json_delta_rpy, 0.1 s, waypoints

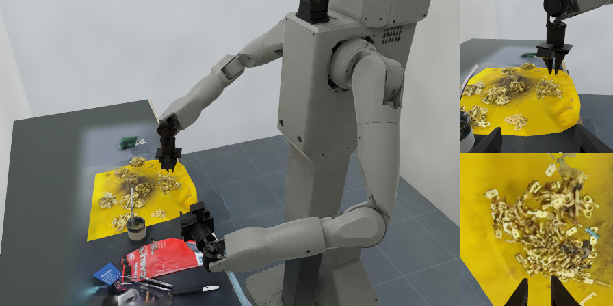R 486 -345 63, 0 -1 -100, 92 -40 0, 17. L 547 70 189, -1 -100 0, -100 1 1, 53. Base. Camera 861 1073 1138, -34 -75 -57, -91 42 0

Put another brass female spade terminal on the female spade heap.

{"right": {"position": {"x": -4.5, "y": 5.8, "z": 1.4}, "rotation": {"roll": 0.1, "pitch": -0.4, "yaw": 0.3}, "grip": 0.22}, "left": {"position": {"x": 0.0, "y": 0.1, "z": -0.3}, "rotation": {"roll": 0.0, "pitch": 0.3, "yaw": -0.1}, "grip": 0.58}}
